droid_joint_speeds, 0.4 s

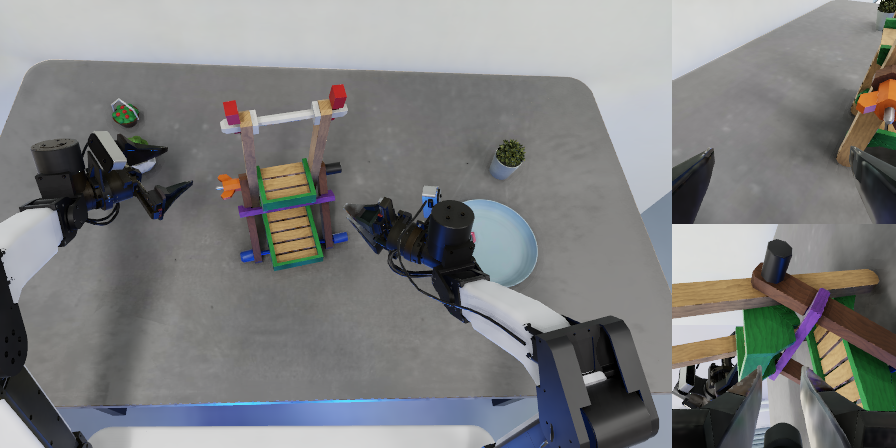R joints 16 95 44 34 -37 73, 403 -85 148, 57 78 -27, -9 -27 -96, 22. L joints 8 109 67 10 55 31, 488 228 140, 59 -74 -33, -79 -61 -3, 84. Camera 3 -1 842, 48 -7 -88, -1 -100 8

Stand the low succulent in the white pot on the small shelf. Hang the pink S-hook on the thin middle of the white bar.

[-0.27, 0.00, 0.40, -1.09, -0.18, -0.71, 0.75, 0.10, 0.18, 0.01, 0.19, -0.33, -0.20, 0.00]
